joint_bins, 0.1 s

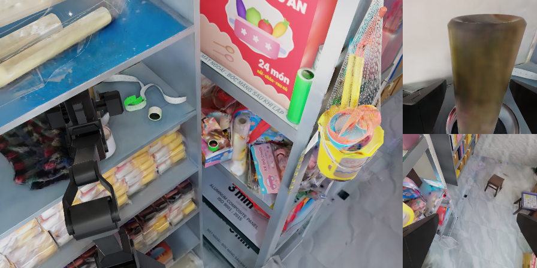R joints -1 82 107 -67 1 1, 357 -315 622, 74 -3 -68, -5 -100 -1, 86. L joints 45 80 41 23 0 0, 308 607 451, 69 67 -28, 70 -71 0, 69. Camera -193 -1 1209, 55 28 -79, 45 -89 0

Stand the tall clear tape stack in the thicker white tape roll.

128 128 128 128 128 128 255 129 122 124 127 129 128 207
